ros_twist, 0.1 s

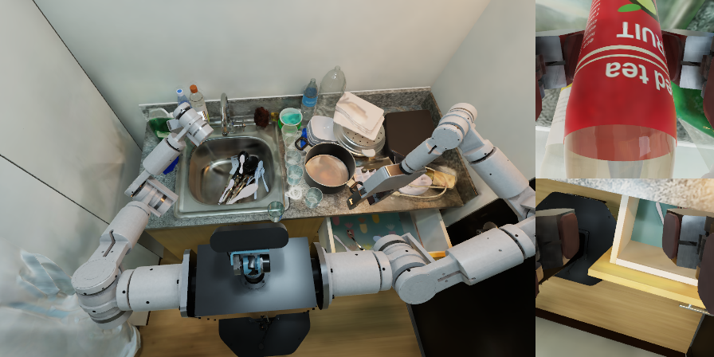R 282 -411 551, 2 20 -98, 16 -97 -19, 80. L 747 276 458, 48 13 -87, -26 97 0, 60. Camera -114 -25 1571, 46 -3 -89, -7 -100 0

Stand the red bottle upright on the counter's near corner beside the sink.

right_twist: {linear: {x: 0.007, y: 0.014, z: 0.003}, angular: {x: -0.03, y: 0.01, z: 0.01}}
right_gripper: {position: 0.080}
left_twist: {linear: {x: -0.003, y: -0.005, z: 0.007}, angular: {x: 0.00, y: 0.00, z: 0.00}}
left_gripper: {position: 0.060}
